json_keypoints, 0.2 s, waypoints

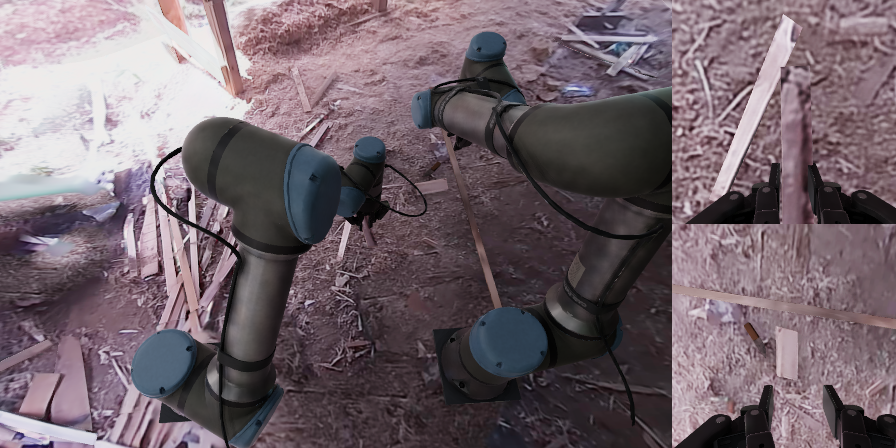R 575 -358 277, 6 -6 -100, -98 -18 -5, 45. L 421 -103 100, -7 -1 -100, 16 -99 0, 26. Camera -156 0 1114, 50 -1 -87, -6 -100 -2
{"right": {"points": [567.7, -350.7, 396.7, 607.3, -352.0, 278.8, 543.3, -363.6, 275.5]}, "left": {"points": [429.3, -101.4, 219.4, 425.2, -125.5, 99.7, 417.8, -80.3, 99.7]}}

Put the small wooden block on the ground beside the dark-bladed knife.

{"right": {"points": [567.8, -350.9, 396.6, 607.4, -352.2, 278.8, 543.4, -363.8, 275.4]}, "left": {"points": [423.2, -160.5, 202.5, 416.0, -171.5, 82.8, 413.2, -151.4, 82.8]}}
